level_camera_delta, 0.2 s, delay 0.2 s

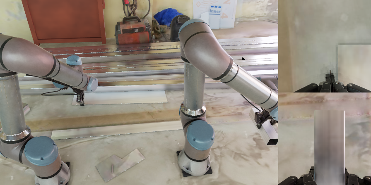R 630 897 805, -1 100 0, 100 1 5, 52. L -343 972 1054, 0 100 0, -4 0 100, 3. Camera 1000, 0 64 77, 100 0 0

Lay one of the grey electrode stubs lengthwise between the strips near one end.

R500500500500500500459 L498509500500500500497
